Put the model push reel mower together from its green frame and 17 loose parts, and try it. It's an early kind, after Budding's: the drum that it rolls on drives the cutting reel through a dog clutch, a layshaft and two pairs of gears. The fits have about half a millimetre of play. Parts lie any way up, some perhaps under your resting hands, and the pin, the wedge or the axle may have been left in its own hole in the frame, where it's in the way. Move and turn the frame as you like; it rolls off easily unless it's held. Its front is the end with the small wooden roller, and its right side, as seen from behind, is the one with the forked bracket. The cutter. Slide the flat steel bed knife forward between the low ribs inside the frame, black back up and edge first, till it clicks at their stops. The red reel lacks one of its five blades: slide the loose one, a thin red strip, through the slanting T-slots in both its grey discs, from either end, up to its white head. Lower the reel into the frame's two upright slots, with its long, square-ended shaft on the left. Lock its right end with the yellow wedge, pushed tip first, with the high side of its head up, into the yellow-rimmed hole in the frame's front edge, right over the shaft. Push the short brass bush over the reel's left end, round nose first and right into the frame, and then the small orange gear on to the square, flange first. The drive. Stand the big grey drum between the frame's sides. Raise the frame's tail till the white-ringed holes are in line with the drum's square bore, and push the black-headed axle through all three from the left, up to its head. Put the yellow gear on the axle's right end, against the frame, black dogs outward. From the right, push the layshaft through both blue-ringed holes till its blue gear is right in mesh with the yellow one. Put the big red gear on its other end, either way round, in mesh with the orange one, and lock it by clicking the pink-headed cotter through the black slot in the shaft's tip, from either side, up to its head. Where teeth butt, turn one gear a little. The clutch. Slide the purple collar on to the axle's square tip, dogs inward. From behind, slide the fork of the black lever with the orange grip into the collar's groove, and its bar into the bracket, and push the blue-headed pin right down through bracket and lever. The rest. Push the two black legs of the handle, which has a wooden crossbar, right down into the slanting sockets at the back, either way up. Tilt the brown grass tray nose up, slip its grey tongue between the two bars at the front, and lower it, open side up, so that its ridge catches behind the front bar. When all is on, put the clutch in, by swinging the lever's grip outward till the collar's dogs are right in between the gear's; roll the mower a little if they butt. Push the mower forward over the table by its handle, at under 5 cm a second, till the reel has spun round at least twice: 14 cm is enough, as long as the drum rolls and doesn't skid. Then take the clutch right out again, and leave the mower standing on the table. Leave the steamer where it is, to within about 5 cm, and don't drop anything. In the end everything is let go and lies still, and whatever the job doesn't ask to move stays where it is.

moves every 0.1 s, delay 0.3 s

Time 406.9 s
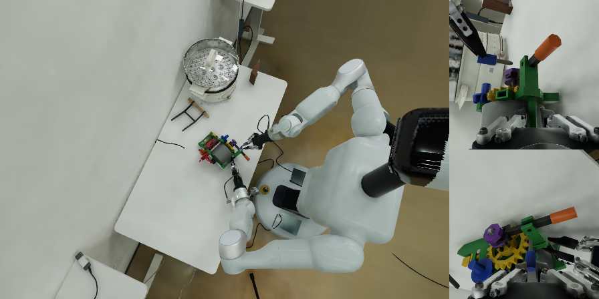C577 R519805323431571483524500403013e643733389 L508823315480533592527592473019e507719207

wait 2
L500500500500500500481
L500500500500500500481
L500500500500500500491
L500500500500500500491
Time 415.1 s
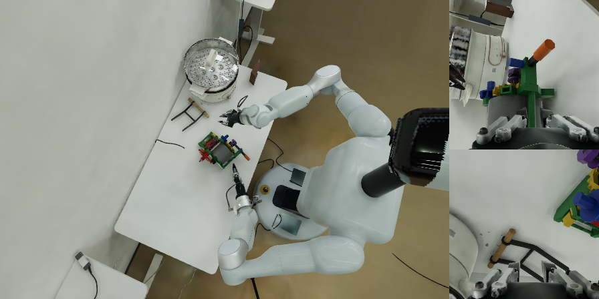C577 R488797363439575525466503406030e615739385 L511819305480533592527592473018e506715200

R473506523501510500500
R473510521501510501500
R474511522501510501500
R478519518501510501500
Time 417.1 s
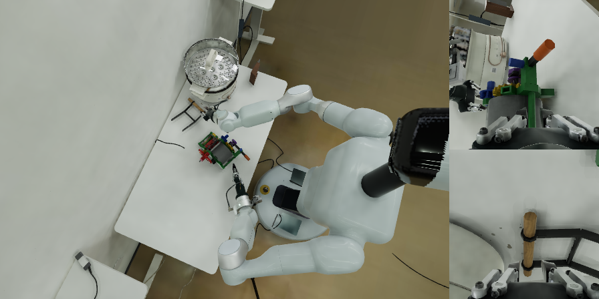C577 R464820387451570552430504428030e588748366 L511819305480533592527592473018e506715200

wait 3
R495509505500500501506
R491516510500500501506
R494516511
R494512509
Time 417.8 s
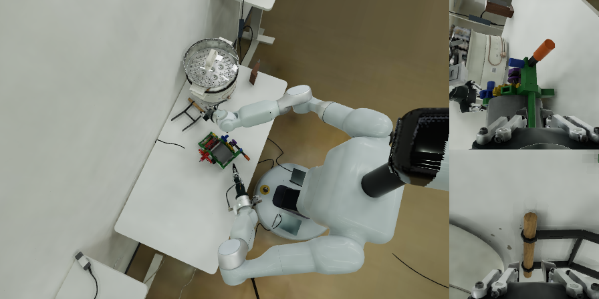C577 R462822388450570551431503428031e587748365 L511819305480533592527592473018e506715200

R493510507
R495509506
R496507505500500501500
R497505504
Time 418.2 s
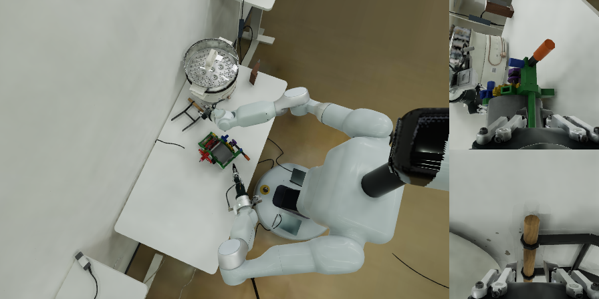C577 R459827392450570551431504428035e584748363 L511819305480533592527592473018e506715200

R498505504
R496505503
R496505503
R496505504
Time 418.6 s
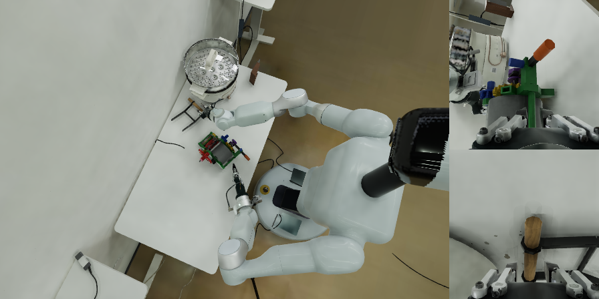C577 R458830393450570551431503428035e582748361 L511819305480533592527592473018e506715200

R498503502
hold
hold
hold
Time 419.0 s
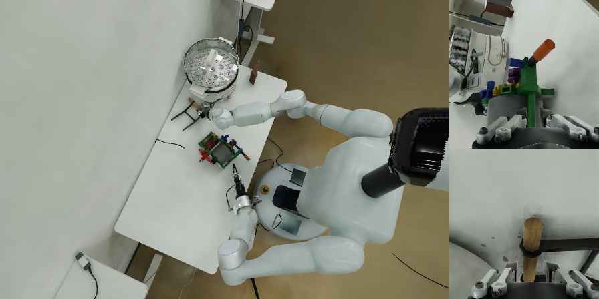C577 R457832395450570551431503428035e580748359 L511819305480533592527592473018e506715200

hold
R500500500500500500465
R500500500500500500465
R500500500500500500477
R500500500500500500485
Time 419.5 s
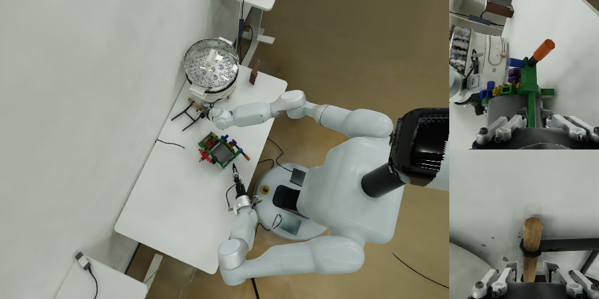C577 R457832394450570551431503428024e580748359 L511819305480533592527592473018e506715200

R500500500500500500485
R500500500500500500485
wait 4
R507488493 L501498499501498496505
R514477486 L503496498501497492505
R516472483 L505495497501497490500
R511483491 L503496499501498494500
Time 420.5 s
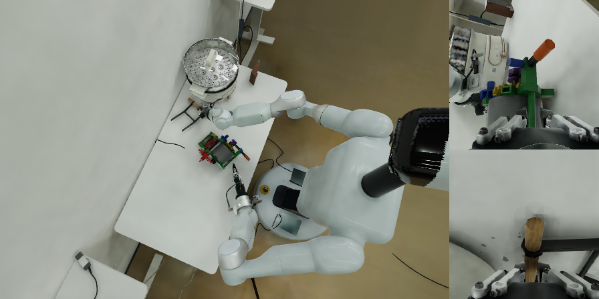C577 R458828392450569552430504428017e582748361 L511819304479533592530592474020e507714199

R510482491498500500490 L503496499501498494500
R515476488496500499490 L504496498502497491500
R513470485495500500490 L504495497502496490500
R512470486491501500490 L505495497501496489500
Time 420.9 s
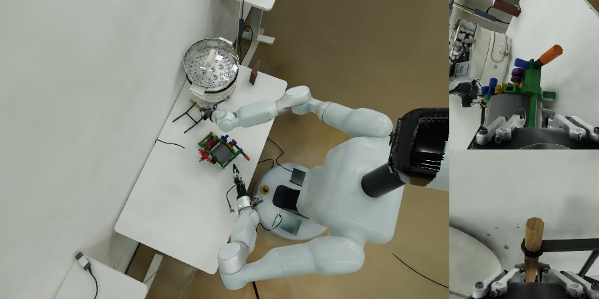C577 R463820386450571550431503428017e588748366 L512817303480534592541588477022e507713196

R511470483486502500490 L507494497502496488500
R507473490488502500490 L504494498502496491500
R507474488488502500490 L505495497501496490500
R510473483484503500490 L507493497502495487500
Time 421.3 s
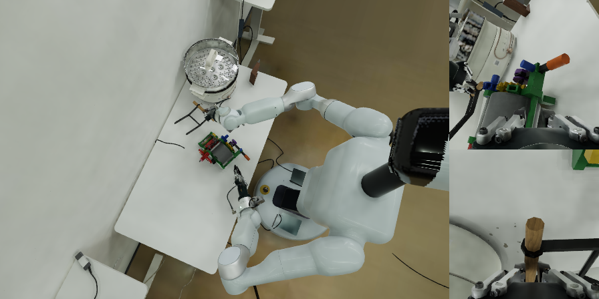C577 R468809379452578540429493430017e592747370 L514815302479535591555581482022e508712192

R505478490489502501490 L504494499502497491500e504500486
R507481491489502500490 L505494498502497490500e505500485
R512482481484503498490 L506493496502495487500
R511478480482504500490 L509492496502494485500
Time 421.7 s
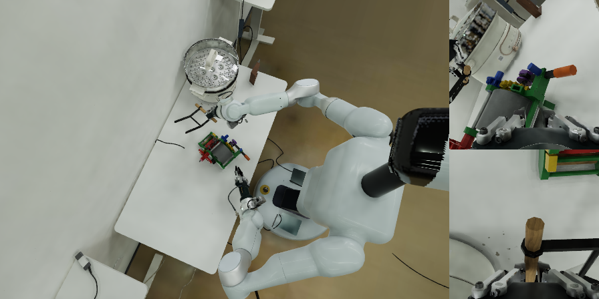C577 R471801374453584528427482434017e594746373 L515814301479536591566574486022e509711188

R511482479482504500490e508493510 L508491497503494485500
R512487480482505499490e508491511 L507491497503495486500
R512488483483505499490 L507491496503494486500
R512489482482505499490 L506490497503494486500
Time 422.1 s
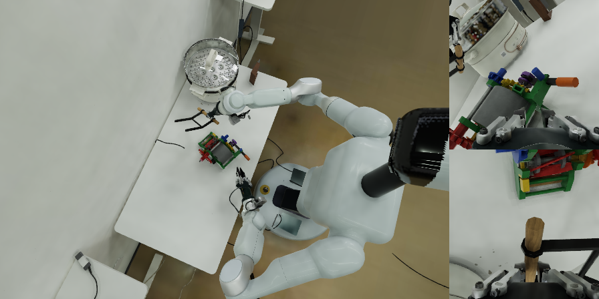C577 R477795362456590505423466446017e597745375 L518811298479538590582557496022e511710182

R513491480482505498490 L506490497503495485500
R512491480482505498490e511492511 L504489497503494486500e508497482
R512489479482506498490e513489514 L503489497503494486500e509498481
R513489485484506497490 L504489497503494485500
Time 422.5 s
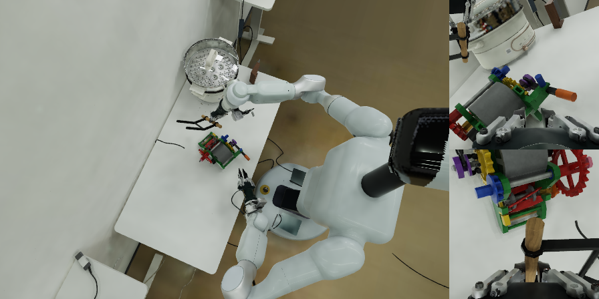C577 R481791354458590486420456460017e600743377 L520808297479539590591540504022e512709177

R512489481483506498490 L502489497503494486500
R512489480482506498490 L501487497503494486500
R513489480482506497490e516495509 L499488497503493486500
R512488481483507497490e516492511 L498487498503493487500
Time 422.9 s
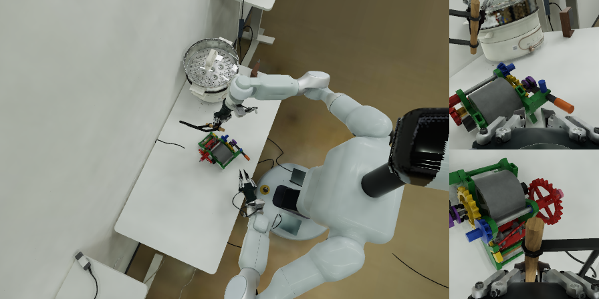C577 R486786342459584463415451482017e605742380 L521804294479541589597517515022e516707170

R513489484485507496490 L498488499503494487500
R513489481483507496490 L496488499503494486500
R512488480483507496490 L494488499503494486500e510497485
R512488482483507496490e517501503 L493488500504493487500e510498485
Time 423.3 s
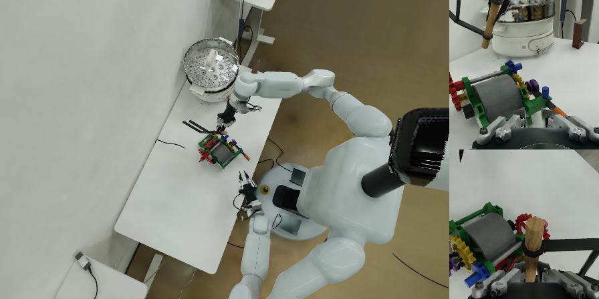C577 R490782334459576449412453501017e610742381 L521801293478542588597499524022e518705166

R511486481483507496490e518500504 L493490499503493487500
R513489484484508495490 L495491499503494486500
R512488482484508495490 L492490500503493487500
R512489482484507495490 L491491500503493487500
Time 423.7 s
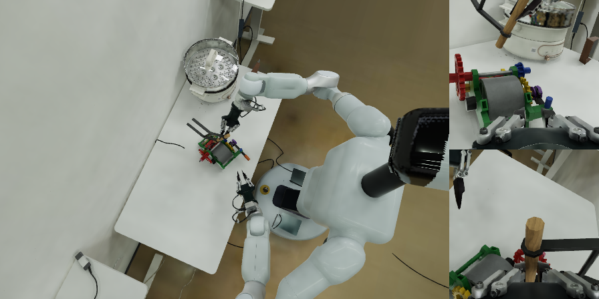C577 R495775324457561434410462524017e617745381 L518797292478543588591475534022e522703160

R511488482484507495490 L492491500503494487500
R511492482483508494490 L491491500503493487500
R511495481483508494490 L491491501503493487500
R512502481484507493490 L492491501503494487500
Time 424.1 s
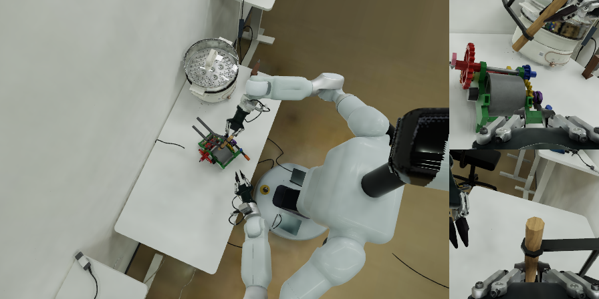C577 R499770316453548426412477541017e624749379 L515794292478544587579456542022e524701157

R512504481484507493490 L490491500503493487500e508502491
R511510482483508493490 L489492500503493487500e508502492
R511514481483508492490 L491493501503493487500
R512520481484508491490 L491493501502493487500
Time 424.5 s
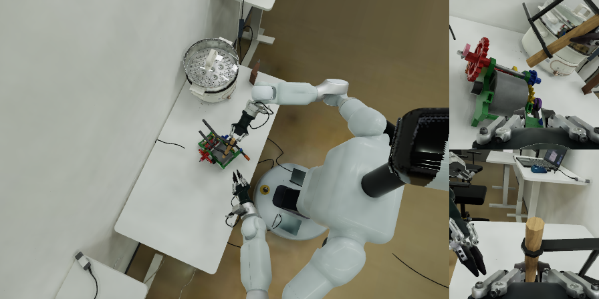C577 R503770310449537422415495553017e631754374 L512791291478545586566442547022e526700155

R511522482484507492490 L490493500502493487500
R508515489490504495490 L492494501502496493500
R503506497497502499490 L492496501502495493500
R499498501 L491496501502493489500
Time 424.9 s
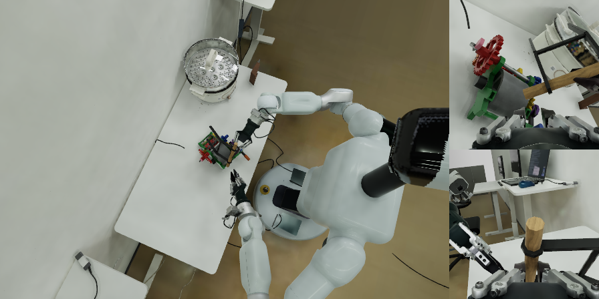C577 R507777302444524421422517561017e638760367 L509788292479547586547428551022e528701153

R499497500 L490494502503493488500
R499498500 L488494502503492487500
R500498500 L487496505502494490500
L488498507501496494500e497506504
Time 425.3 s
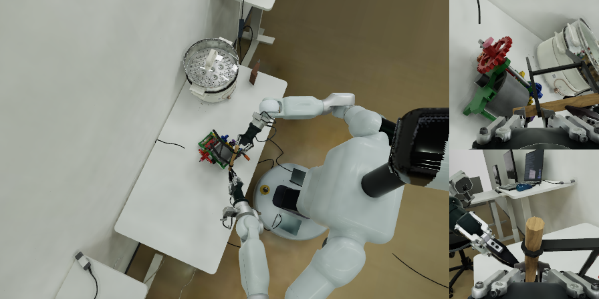C577 R507779301443523421424520562017e641762365 L506786292478548585529420552022e528701153

L490499507501497496500e497506504
L495502507
L497505507
L497505507
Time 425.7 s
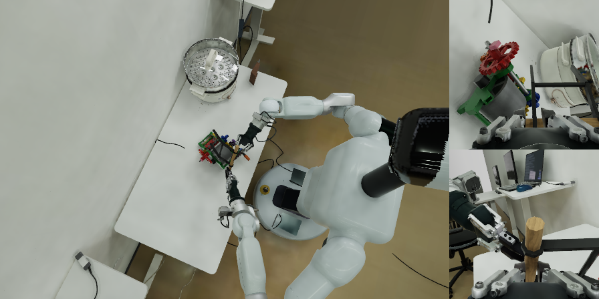C577 R507779301442523421424520562017e641762364 L502785295478548585518417552022e527701154

L497504507
L497504507
L498503505
L498502503
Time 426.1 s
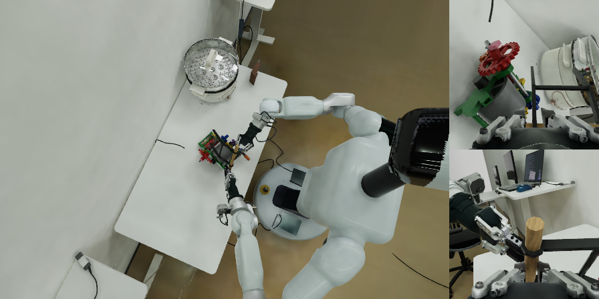C577 R507779301442523422424520562017e641762364 L501786297478548585518417552022e526703156

L499501502
hold
hold
hold
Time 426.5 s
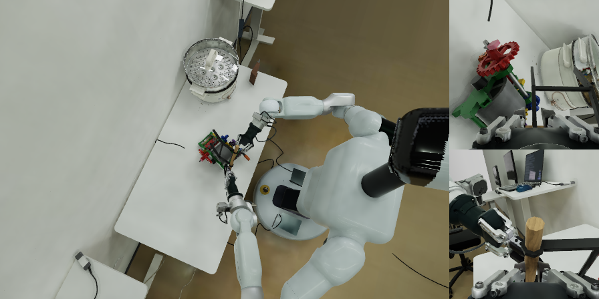C577 R507779301442523422424520562017e641762364 L501787298478548585518417552022e523703159

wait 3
L498500511500501501500
L496501520
L497500518
L497504513500500501500
L497505511
L498505510
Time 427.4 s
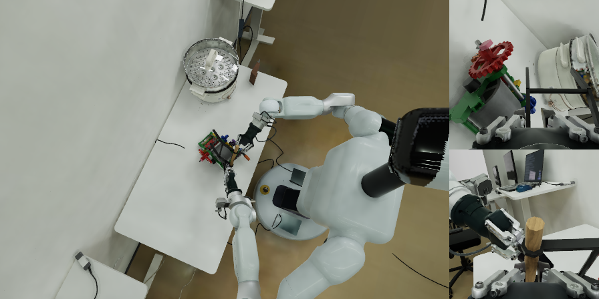C577 R507779302442523422424520562017e641762364 L500787304478548585519417552022e521705162

L497504508
L498503506
L499502505
L498502506
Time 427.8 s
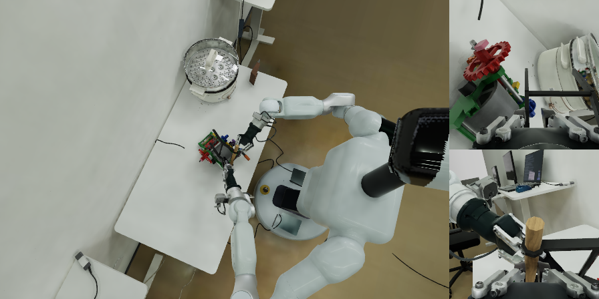C577 R507778302442523422424519562017e641762364 L499789309478548585520417552022e518706166

L498503507
L499503506e499507504
L500501503e501506501
hold
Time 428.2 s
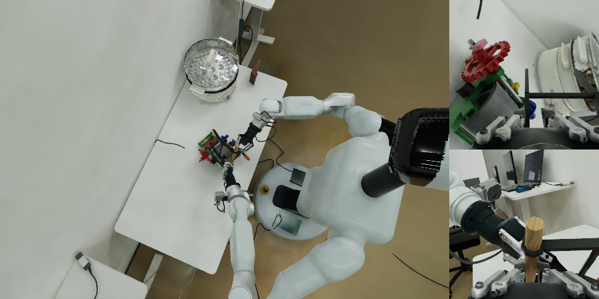C577 R507778302442523422424519562017e641762364 L498791310478548585520417552022e517707168

hold
hold
L501499501500501500478
L501499501500500500478
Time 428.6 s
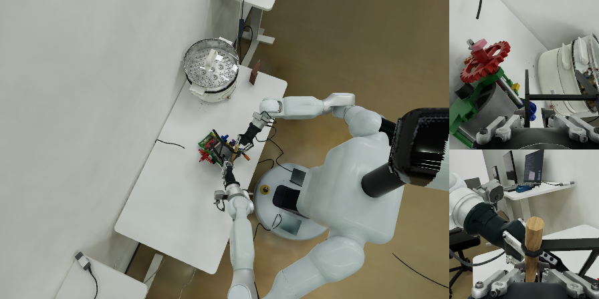C577 R507778302442523422424519562017e641762364 L498791311477548585519417552022e517709169

L501497502501500500488
R500502500 L502496503
R500502500 L502496503
R500502500 L502496503
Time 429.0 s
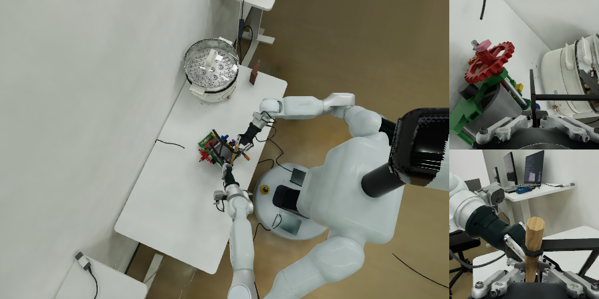C577 R507778302442522422424519562017e641762364 L497792310477549584519417553006e517709169

R500502500 L502496503
R500502500 L502496503
R500503500 L502496503
R500503500 L502497503
R500502500 L502497503
R500502500 L502496503
R500503500 L502497503
R500503500 L502497503
R500503500 L502497503
R501503500 L502497503
R501503500 L502497503
R500503500 L502497503
R500503500 L502497503
R501503500500500499514 L502497503
R501503500500500499508 L502497503
R500503500500500499505 L502498502
R499501502 L497507494
L496506494
L496504496
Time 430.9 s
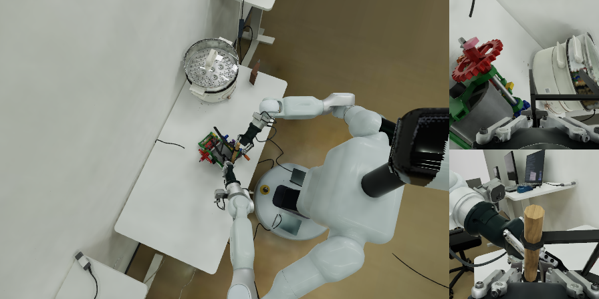C577 R507778301443523421424520561024e641762364 L499789313478546586520416550006e517709169

R502497505 L498503497
R505494510500500501500 L499502498
R510493516
R512494517
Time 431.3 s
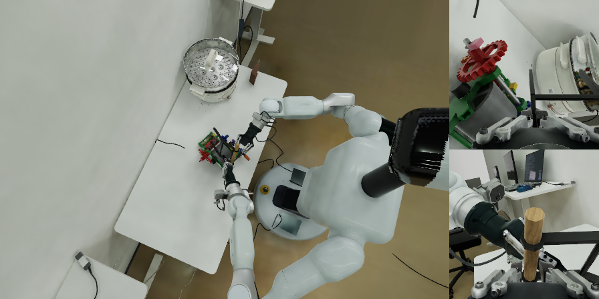C577 R508778302443523421424520561024e642761365 L498791312478547585519416551006e517709169

R511496516
R506497510
R505497508
R506496507
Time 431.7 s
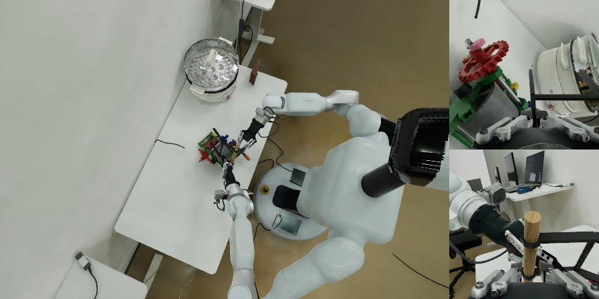C577 R512776308443523421424520561024e645759367 L498791312478547585519416551006e517709169

R506497508
R505497507
R505497507
R505497506
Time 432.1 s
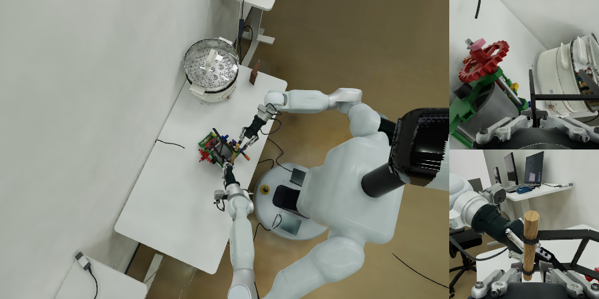C577 R513776310443523421424520561024e647758368 L498791311478547585519417551006e517709169

R505497506
R503497504
R501498503
R501498501
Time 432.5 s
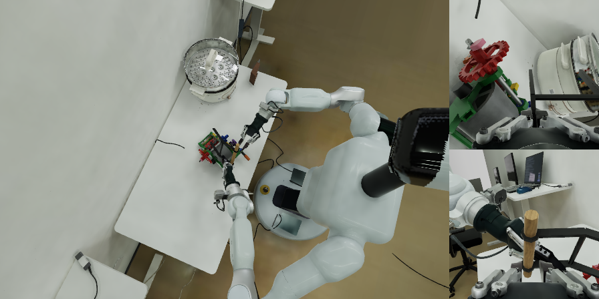C577 R515775313443523421424520561024e649757369 L498791311478547585519417551006e517709169

hold
hold
hold
hold
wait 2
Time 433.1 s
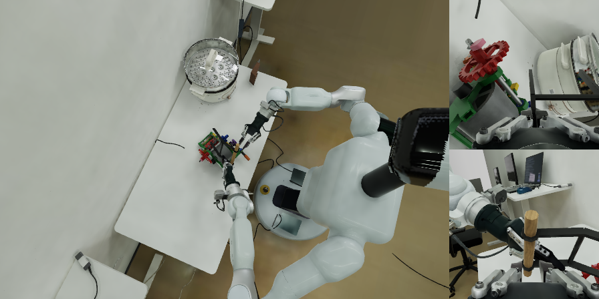C577 R516775313442522421424520562024e650756369 L498791311478547585519417551006e518708167

hold
L491483486501493498496
L483467472502485495496
L479460464502483496496
L483463463500484497496
L485473464499486498496e527497470
L490478471499489500496e525502476
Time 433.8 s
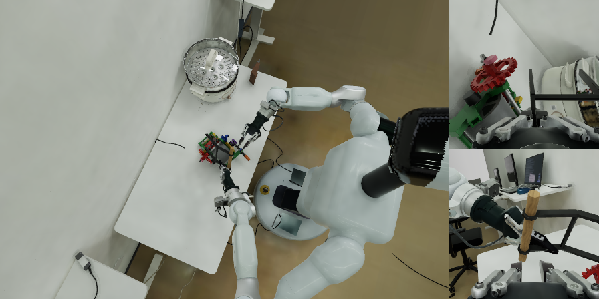C577 R516774313442522421424519561024e650756370 L490781298463549579503416554006e524705158

L490485470498489499496
L496489483499494499496
L495491482498495501496
L492492473496492501496
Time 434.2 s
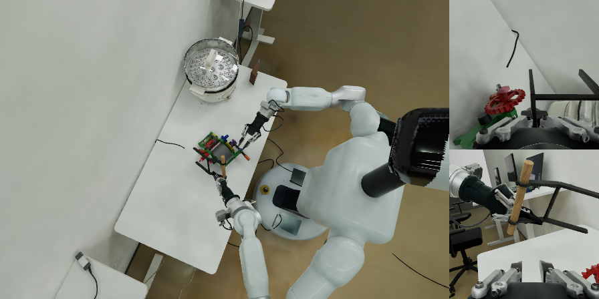C577 R516774313442522421424519561024e650756370 L485775286452553570493418556006e533703149

L490491467495491501496
L495492481498495501496e514500490
L495491480497495502496e514501490
L495494471494494502496
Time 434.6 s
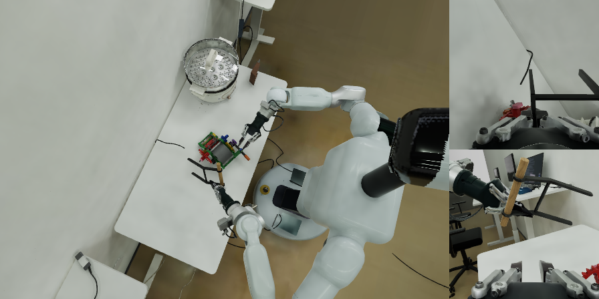C577 R516774313442522421424519561024e650756370 L482773275445557562487421560006e538701144

L494492467493493502496
L496493481496495501496
L496489482495497503496
L496487473492496503496
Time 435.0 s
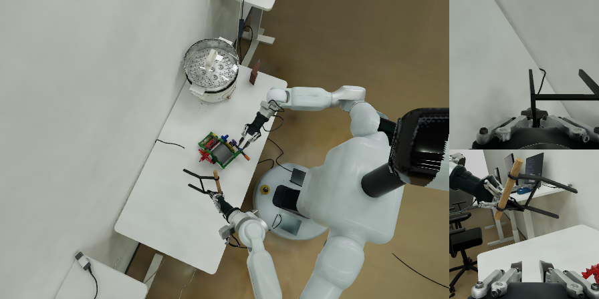C577 R516774313442522421424519561024e650756370 L479771262439560551482426565006e545699139

L495485468491495503496
L497488483495497503496
L496484481491499504496
L495478470485499504496
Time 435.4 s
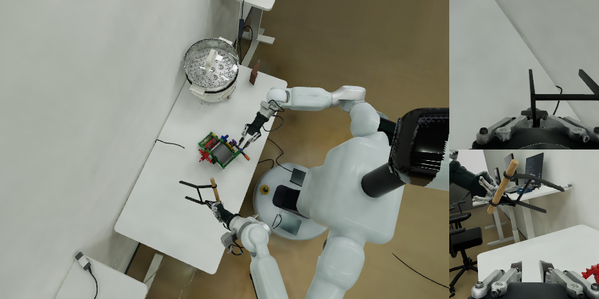C577 R516774313442522421424519561024e650756370 L478768251434563540480434572006e550697136

L494470474484500506496
L495470483483503506496
L497474496484506504496
L496475504484508504496
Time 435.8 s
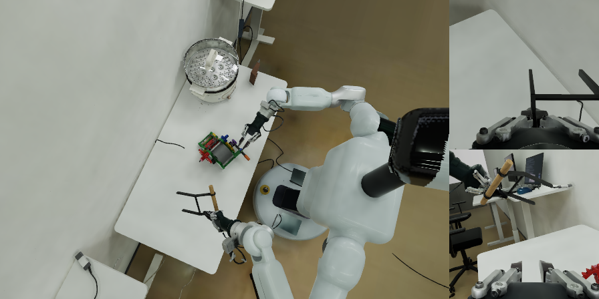C577 R516774313442522421424519561024e650756370 L476760239430567525483451585006e551696136

L497479512485511504496
L498483517486512503496
L501489522487512501496e471506519
L503492527488513500496e470506522
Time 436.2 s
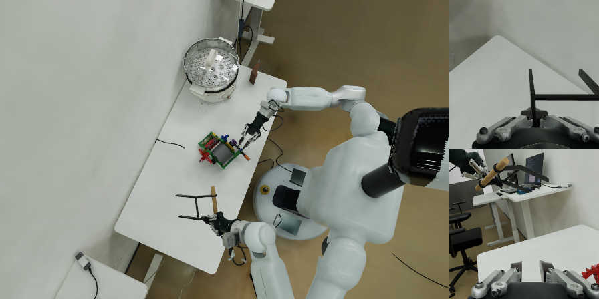C577 R516774313442522421424519561024e650756370 L476753239430569518494470595006e546696139

L508500531489515499496
L510504533489516498496
L513510532491514497496
L513513530493513498496
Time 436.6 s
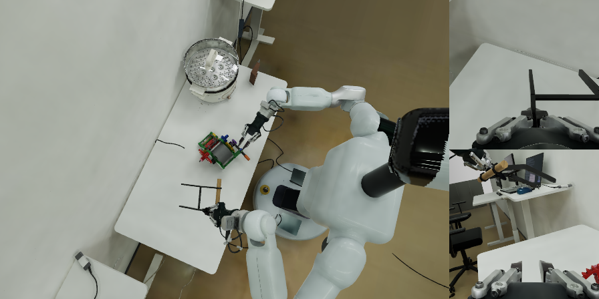C577 R516774313442522421424519561024e650756370 L478752250434573518517491598006e533697148

L512512522495510498496
L513515521496510497496
L516520523495511496496
L519522523495511496496e485496518
